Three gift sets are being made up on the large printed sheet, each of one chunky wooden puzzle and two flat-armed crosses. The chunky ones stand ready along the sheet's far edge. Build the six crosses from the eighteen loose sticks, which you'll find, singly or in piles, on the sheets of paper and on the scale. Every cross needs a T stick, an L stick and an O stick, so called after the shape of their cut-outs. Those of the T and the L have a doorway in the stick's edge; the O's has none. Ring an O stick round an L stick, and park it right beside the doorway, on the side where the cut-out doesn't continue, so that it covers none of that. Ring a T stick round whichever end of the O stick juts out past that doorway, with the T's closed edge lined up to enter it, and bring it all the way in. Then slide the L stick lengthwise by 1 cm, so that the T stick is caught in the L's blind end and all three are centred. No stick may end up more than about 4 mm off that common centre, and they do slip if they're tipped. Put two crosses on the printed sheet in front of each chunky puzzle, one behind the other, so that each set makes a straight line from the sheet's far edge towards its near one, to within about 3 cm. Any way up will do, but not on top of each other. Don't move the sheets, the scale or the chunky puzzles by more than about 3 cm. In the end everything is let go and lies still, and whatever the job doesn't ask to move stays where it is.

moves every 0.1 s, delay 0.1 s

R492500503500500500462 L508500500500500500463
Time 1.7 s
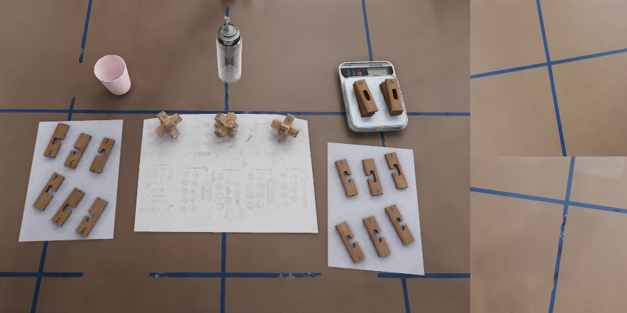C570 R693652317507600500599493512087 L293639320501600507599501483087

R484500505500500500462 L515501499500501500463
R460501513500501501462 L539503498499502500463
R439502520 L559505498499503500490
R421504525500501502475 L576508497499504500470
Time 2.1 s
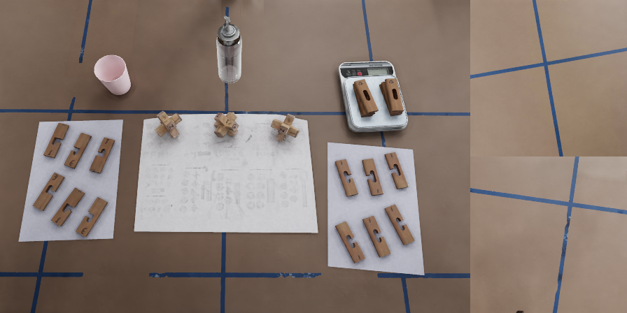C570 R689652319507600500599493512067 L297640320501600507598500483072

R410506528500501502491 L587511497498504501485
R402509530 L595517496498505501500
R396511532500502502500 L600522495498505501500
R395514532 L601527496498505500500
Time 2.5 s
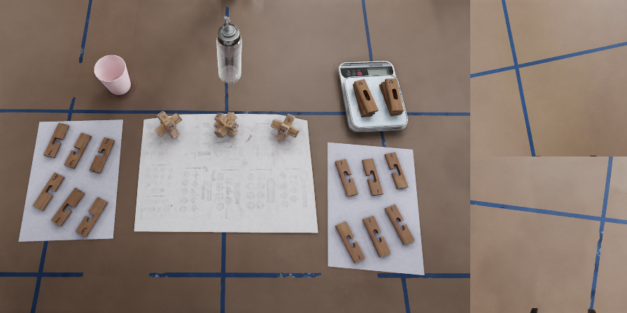C570 R669653325505600500599495511050 L317642320500600505598501479050

R395516532500502502500 L601530496499505500500
R397519531 L600535496499505500500
R398521531500502502500 L599539496499505500500
R397525532500502502500 L602546496498505500500
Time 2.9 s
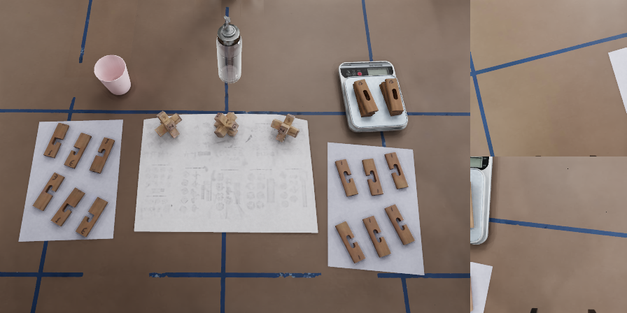C570 R644657333504600500599496510050 L341650319500600503597501475049

R394528533500502503500 L604552495498505500500
R395531532500502503500 L604557495498505500500
R397532531 L602562495498505500500
R411529526 L600566495498505500500
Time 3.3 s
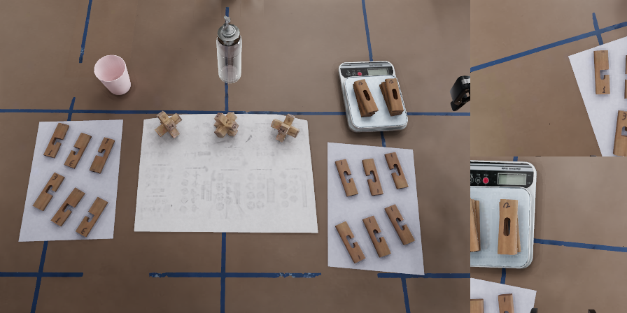C570 R622663340502600500600498508050 L362660318500600502596501472049

R424526522 L599569495498505500500
R447518515 L583560496499504500500
R466512510 L568550496499503500500
R481507505 L545533497
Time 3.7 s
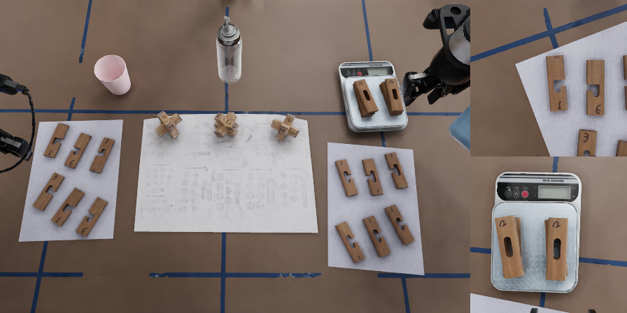C570 R600670347501600499600500507050 L387677317500600500595500468049

R491503503 L528520498
R495502501 L515511499
R498501501 L508505500
L504502500
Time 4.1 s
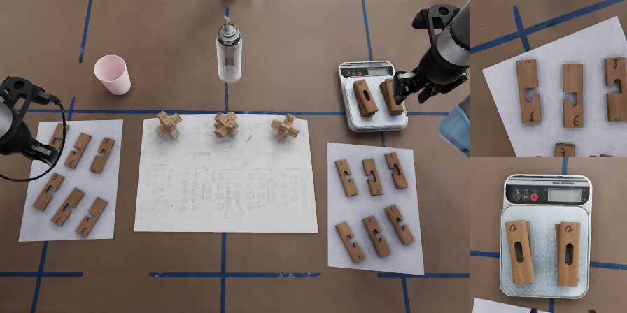C570 R597671348500600499600500507050 L396684316500600500594500467049

L502501500
hold
hold
hold
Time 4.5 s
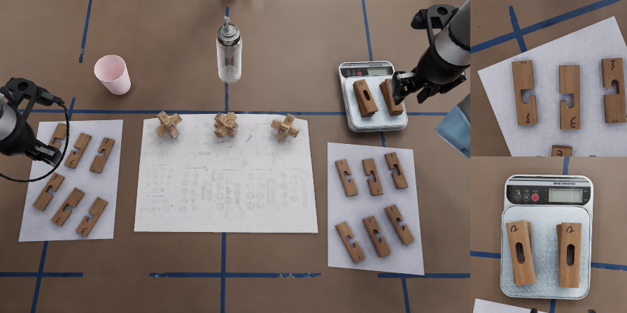C570 R597671348500600500600500507050 L397684316500600500594500466049

hold
R501502502500501501500 L501502502
R502505505 L503505504
R505517512500503501500 L508517508
R507528518500504500500 L513528512
R508536521501504500500 L515538513
R508543522501504500500 L516544513
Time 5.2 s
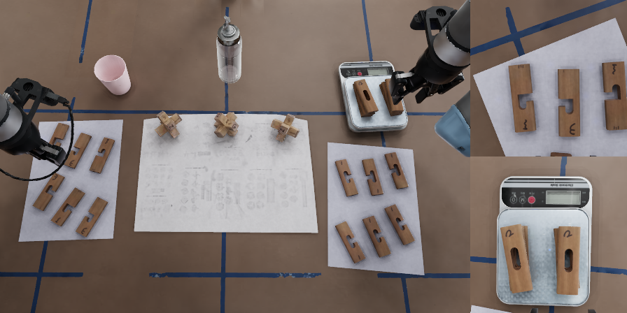C570 R598675350500600500600500506050 L398687318500600500594500466049

R506540517 L513541510
R504536512 L509536507
R502527507 L506527504
R501519504 L503519502
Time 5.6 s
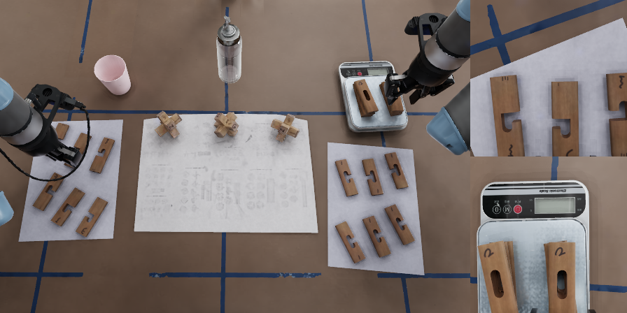C570 R600684355500600500600500503050 L401697321500600500594500466049

R500512502 L502512501
R500507501 L501507501
R500503500500500500460 L501504500500500500460
R500501500500500500460 L501502500500500500460
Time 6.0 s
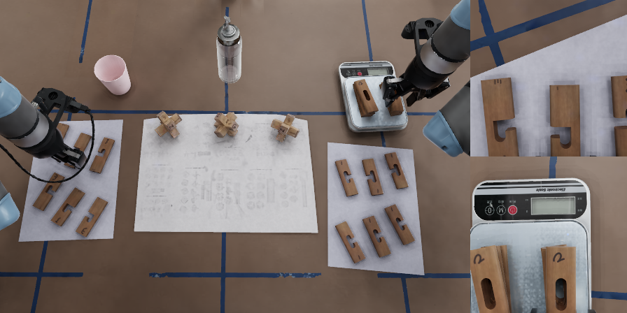C570 R600688355500600500600500503050 L402701321500600500594500466049

R500500500500500500460 L501501500500500500460
hold
R500500500500500500462 L500500500500500500460
R500500500500500500472 L500500500500500500472
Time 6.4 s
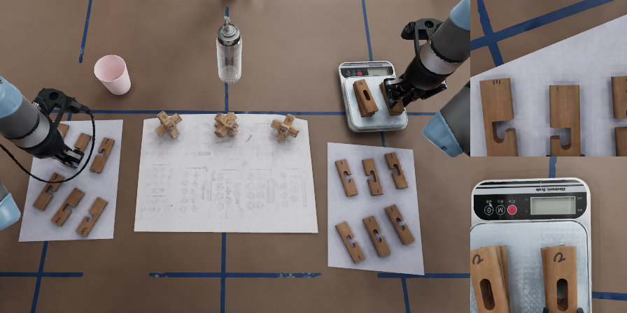C570 R600688355500600500600500503028 L402701321500600500594500466028

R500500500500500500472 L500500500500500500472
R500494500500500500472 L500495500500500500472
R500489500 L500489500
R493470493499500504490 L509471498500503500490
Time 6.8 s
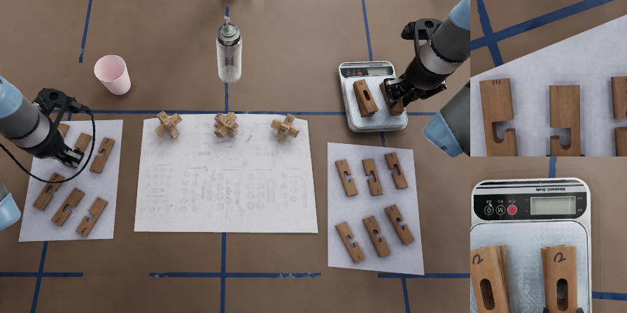C570 R600688355500600500600500503028 L402701321500600500594500466028

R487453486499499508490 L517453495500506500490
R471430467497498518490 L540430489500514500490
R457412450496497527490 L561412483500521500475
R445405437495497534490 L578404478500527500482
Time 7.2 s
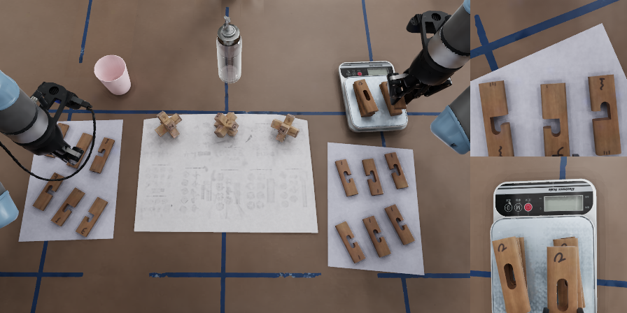C570 R596678352493600499600507503028 L407691320500600500592500462013

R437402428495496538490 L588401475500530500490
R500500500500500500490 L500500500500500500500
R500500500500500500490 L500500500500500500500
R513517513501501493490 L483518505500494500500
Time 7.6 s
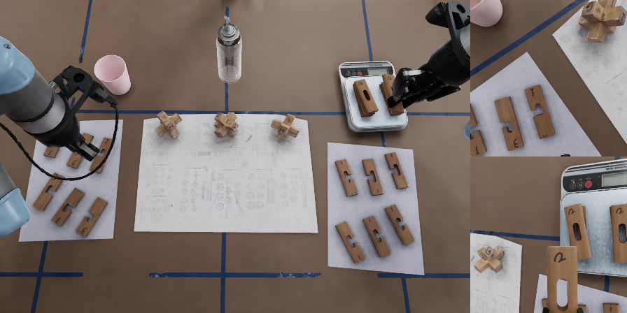C570 R585661341471596496596529505028 L423673316500600500584500446000

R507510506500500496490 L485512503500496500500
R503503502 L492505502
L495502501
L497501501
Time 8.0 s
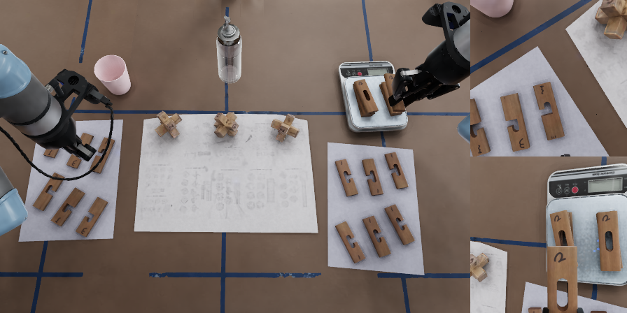C570 R587664343475597497597525504028 L419677317500600500586500449000

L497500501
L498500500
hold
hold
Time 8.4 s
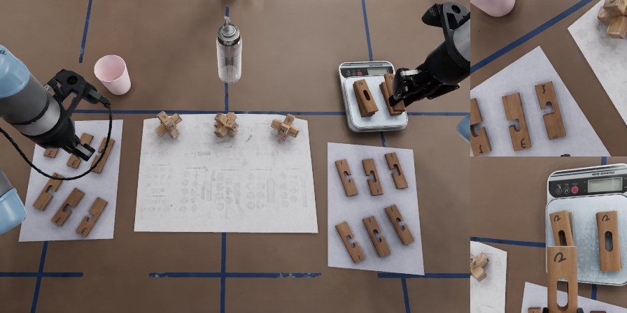C570 R587664343476597497597525504028 L419677317500600500586500449000

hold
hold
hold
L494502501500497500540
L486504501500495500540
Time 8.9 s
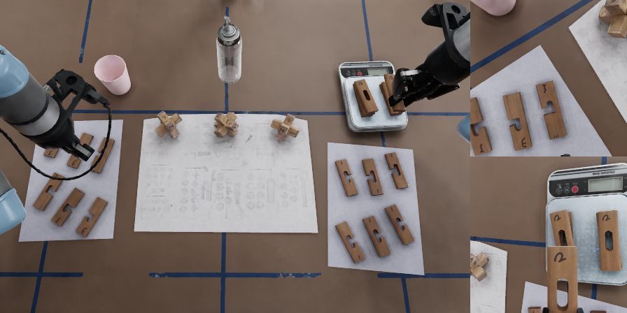C570 R587664343475597496597525504028 L418677317500600500586500449000

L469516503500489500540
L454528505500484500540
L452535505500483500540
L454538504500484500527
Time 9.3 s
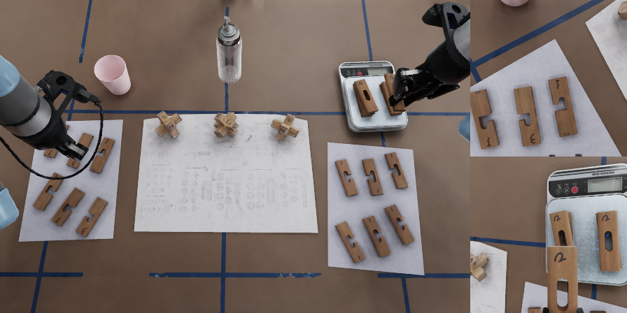C570 R587664343475597497597525504028 L413680317500600500590500456030

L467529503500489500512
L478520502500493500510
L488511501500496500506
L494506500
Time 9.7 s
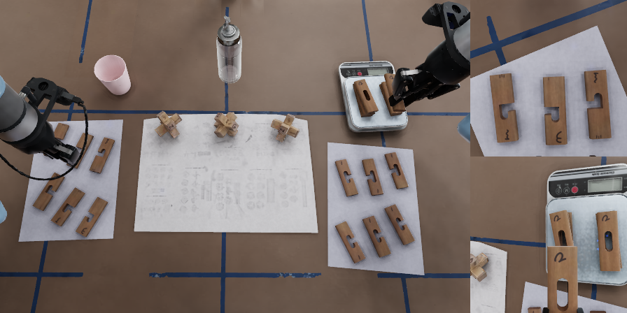C570 R587664343475597497597525504028 L404687318500600500594500466049

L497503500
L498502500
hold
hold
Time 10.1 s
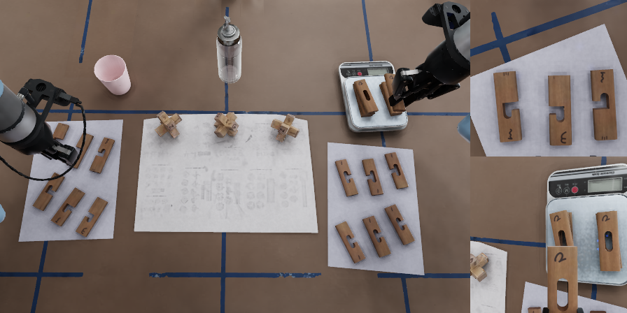C570 R587664343475597497597525504028 L403688318500600500594500467049

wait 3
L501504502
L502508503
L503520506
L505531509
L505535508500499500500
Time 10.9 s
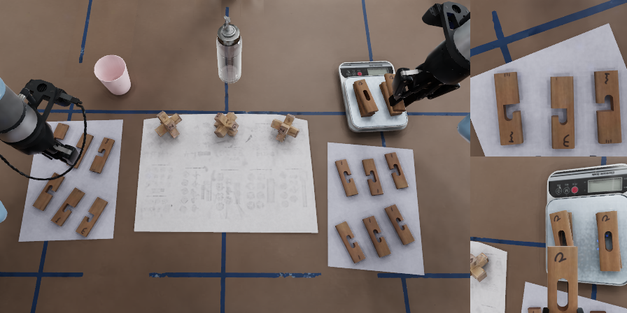C570 R587664343475597497597525504028 L402691319500600500594500467049

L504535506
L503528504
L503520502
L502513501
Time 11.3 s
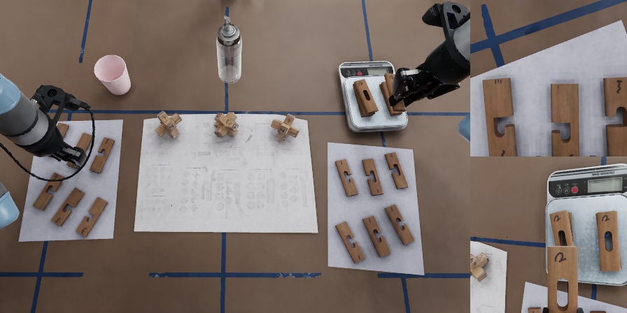C570 R587664343475597497597525504028 L403698321500600500595500468049

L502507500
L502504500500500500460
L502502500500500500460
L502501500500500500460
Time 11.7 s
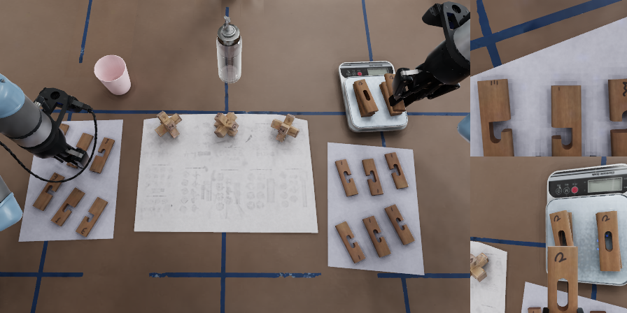C570 R587664343475597497597525504028 L403701321500600500595500468049

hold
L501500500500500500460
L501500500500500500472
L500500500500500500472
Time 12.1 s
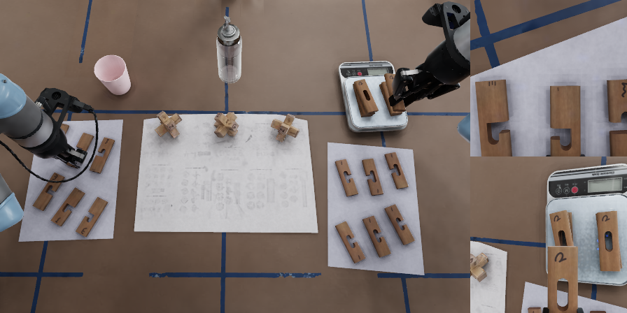C570 R587664343475597497597525504028 L404701321500600500595500468028

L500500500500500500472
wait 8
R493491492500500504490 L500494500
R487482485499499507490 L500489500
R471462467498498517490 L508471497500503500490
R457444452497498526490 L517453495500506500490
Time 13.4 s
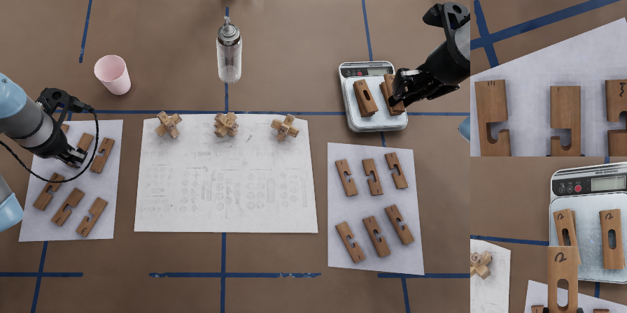C570 R586663341473596496596527505028 L404700321500600500595500468028

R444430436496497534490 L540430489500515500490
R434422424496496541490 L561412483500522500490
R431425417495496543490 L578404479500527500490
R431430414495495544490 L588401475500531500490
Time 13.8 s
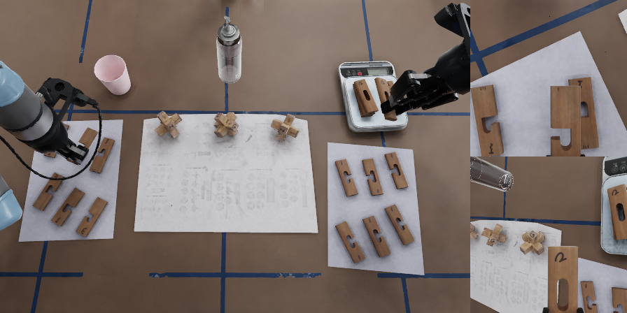C570 R573648329449586494586551505028 L412686319499600500591500459028

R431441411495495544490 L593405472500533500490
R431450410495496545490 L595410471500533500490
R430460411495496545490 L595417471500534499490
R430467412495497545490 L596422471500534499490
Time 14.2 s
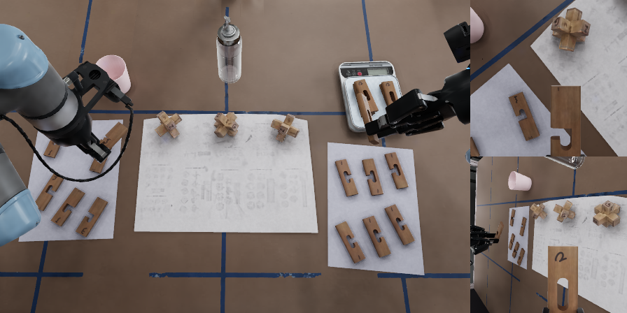C570 R556633310424564490563577506028 L434663313499600500577500436028

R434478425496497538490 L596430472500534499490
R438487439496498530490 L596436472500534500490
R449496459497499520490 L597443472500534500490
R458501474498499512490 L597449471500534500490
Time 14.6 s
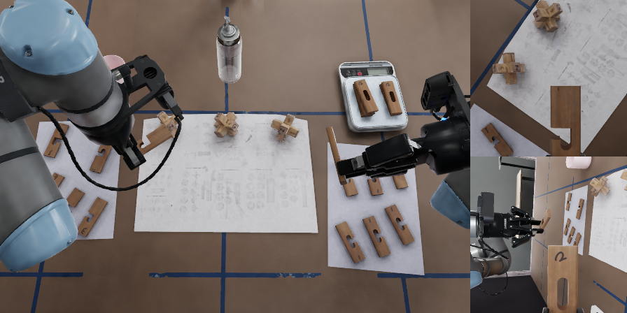C570 R541628293408538487538593505028 L454648307500600500559500419028

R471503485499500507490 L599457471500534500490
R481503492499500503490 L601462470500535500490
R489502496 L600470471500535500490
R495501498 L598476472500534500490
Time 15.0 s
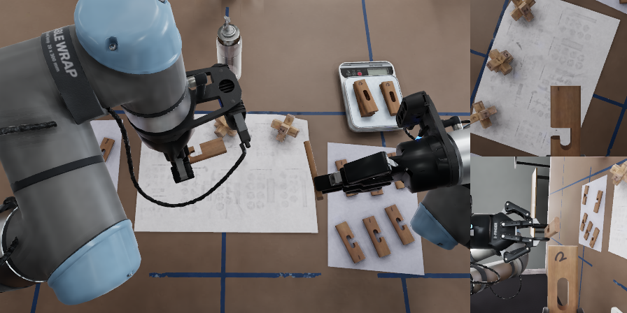C570 R531628287405528486528596504028 L481635300500600500530500405028

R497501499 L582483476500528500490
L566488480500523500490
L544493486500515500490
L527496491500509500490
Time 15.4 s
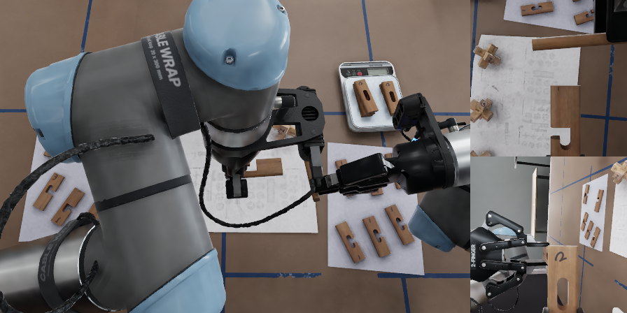C570 R530628286405528486528596504028 L501631294499600500506500400028

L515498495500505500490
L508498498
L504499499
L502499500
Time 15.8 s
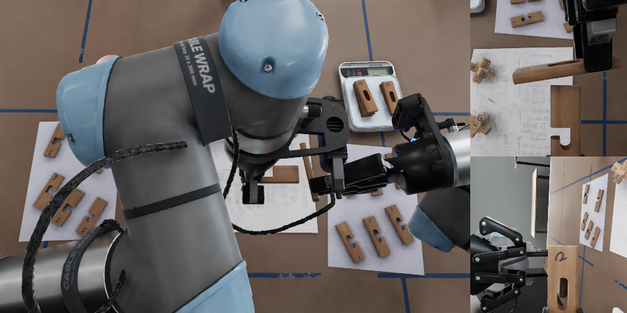C570 R530628286405528486528596504028 L506630292499600500500500400028

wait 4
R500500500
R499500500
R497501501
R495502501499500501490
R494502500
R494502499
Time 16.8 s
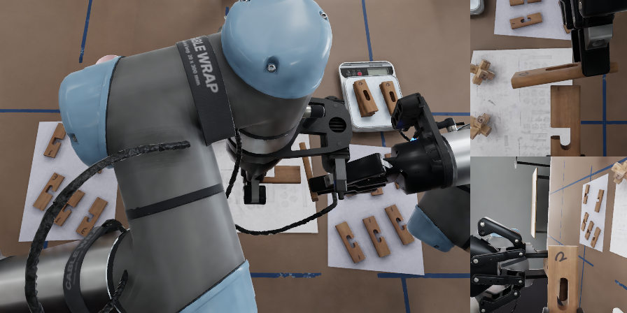C570 R530628287405528486528596504028 L506630292499600500500500400028

R495502498
R497503498
R498503498
R498503497
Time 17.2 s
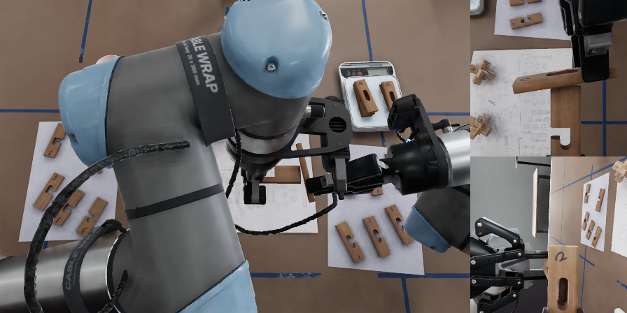C570 R529629286405527485527596503028 L507630292500600500500500400028

R498503497500501502490
R498503498500502503490
R498503498499503505490
R498502499499504507490
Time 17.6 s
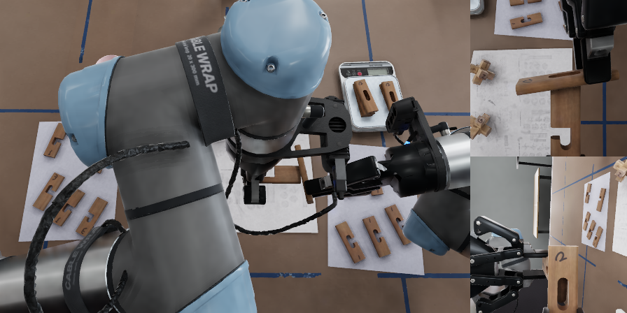C570 R528629286404526486526597503028 L506630292499600500500500400028

R497502499499505509490
R497502499498506510490
R497502499499506510490
R497502499499505509490
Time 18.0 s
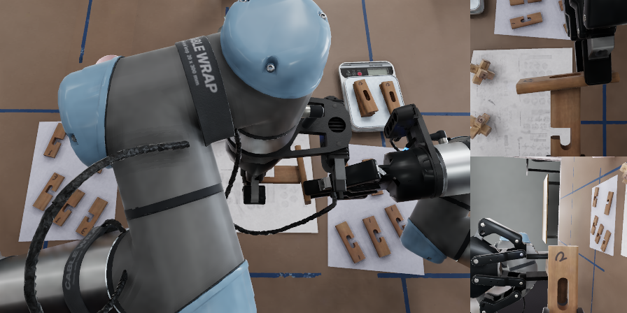C570 R528630286402519490519598501028 L506630292499600500500500400028

R497502499499504507490
R497502499499504506490
R498502499499503504490
R498502499499502503490
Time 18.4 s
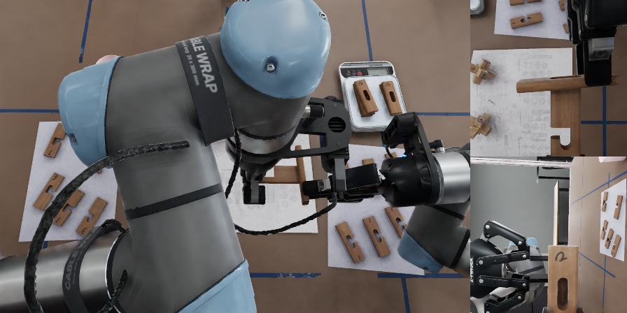C570 R527630286401512493512599500028 L506630292499600500500500400028

R499501500
hold
hold
hold
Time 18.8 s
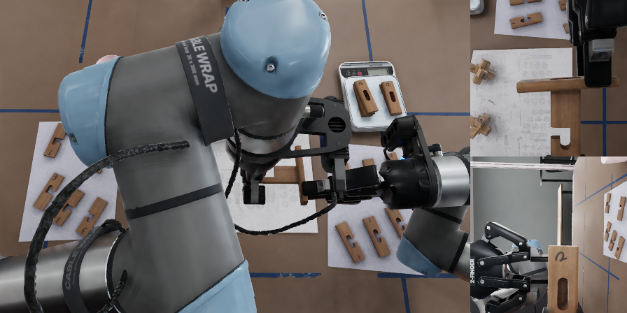C570 R527630286401510495510599500028 L506630292499600500500500400028

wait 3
R499500500500501502490
R499500500500502504490
R498500500501504508490
R497500501501505511490
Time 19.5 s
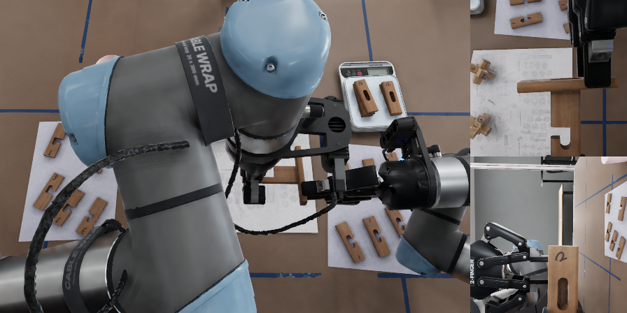C570 R526630286400509495509600499028 L506630292499600500500500400028

R493500501501505511490
R489499501501505511490
R484499501501504508490
R481499501500502505490
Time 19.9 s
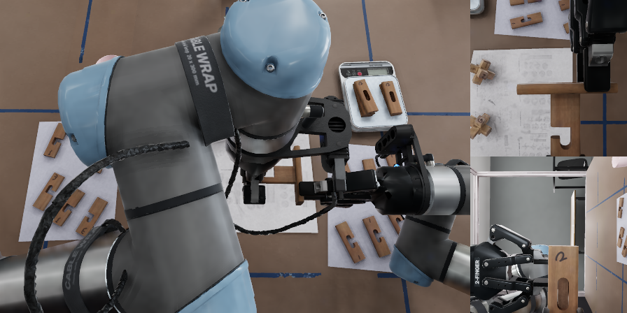C570 R525630286400500499500600500028 L506630292499600500500500400028

R479499500500501503490
R478499500
R481499500
R485499500
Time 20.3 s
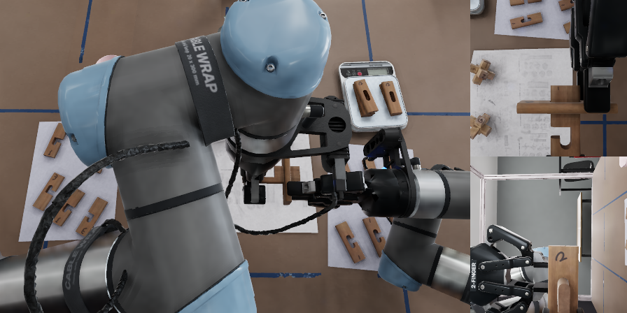C570 R520630286400497501497600499028 L506630292499600500500500400028

R490499500
R495499501
R497499501
hold
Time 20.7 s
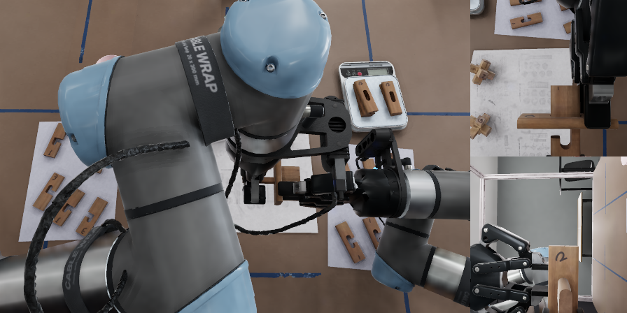C570 R517630286400497501497600499028 L506630292499600500500500400028

hold
hold
hold
hold
R501500500500500500518
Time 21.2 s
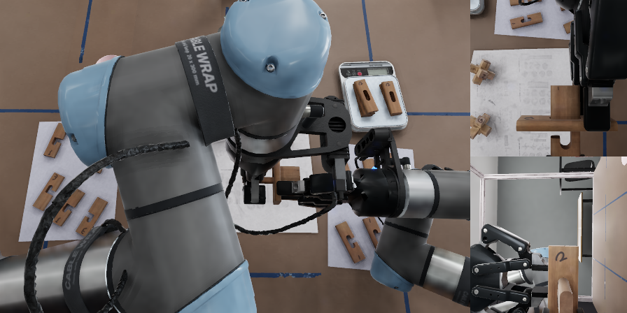C570 R517630286400497501497600500028 L506630292499600500500500400028

R501500500500500500518
R503500500500500500518
R504500500500500500518
R515500500500500500516
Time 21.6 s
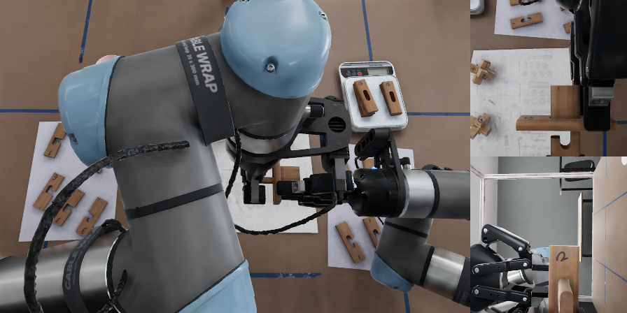C570 R517630286400497501497600500037 L506630292499600500500500400028

R525501500
R539502501501500496500
R549503502501500492500
R560508507502500478500
